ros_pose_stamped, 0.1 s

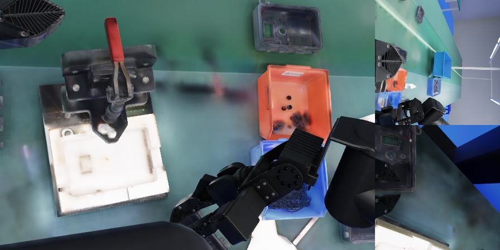R 133 -229 59, -34 43 -83, 79 62 0, 20. L 347 -16 380, 22 -95 -21, -97 -23 0, 0. Camera 147 -3 866, 17 -29 -94, -6 -96 28
right_pose: {position: {x: 0.1331, y: -0.2292, z: 0.0594}, orientation: {x: -0.419, y: -0.861, z: -0.126, w: 0.259}}
right_gripper: {position: 0.0202}
left_pose: {position: {x: 0.3472, y: -0.0156, z: 0.3798}, orientation: {x: 0.609, y: -0.483, z: 0.492, w: 0.392}}
left_gripper: {position: 0.0000}

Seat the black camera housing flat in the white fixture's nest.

right_pose: {position: {x: 0.1345, y: -0.2303, z: 0.0542}, orientation: {x: -0.419, y: -0.862, z: -0.125, w: 0.257}}
right_gripper: {position: 0.0213}
left_pose: {position: {x: 0.3474, y: -0.0156, z: 0.3797}, orientation: {x: 0.609, y: -0.483, z: 0.492, w: 0.392}}
